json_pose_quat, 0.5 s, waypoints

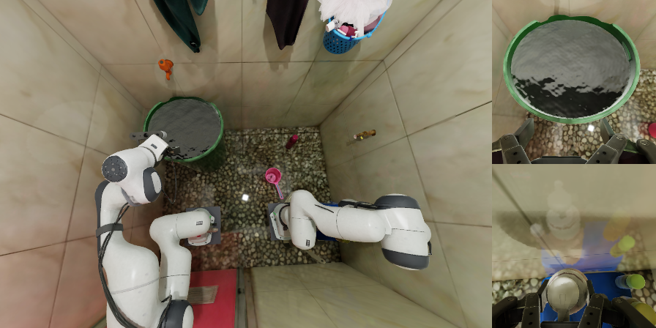R -61 -798 421, -4 -45 -89, -100 9 0, 51. L 351 340 812, 48 1 -88, 3 -100 0, 87. Camera 69 -5 1544, 25 -3 -97, -6 -100 2
{"right": {"position": [-0.061, -0.798, 0.421], "rotation": [0.171, 0.656, -0.718, 0.157], "gripper": 0.051}, "left": {"position": [0.351, 0.340, 0.812], "rotation": [0.001, -0.968, -0.014, -0.249], "gripper": 0.087}}

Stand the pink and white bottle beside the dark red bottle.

{"right": {"position": [-0.078, -0.786, 0.471], "rotation": [0.170, 0.657, -0.717, 0.157], "gripper": 0.011}}
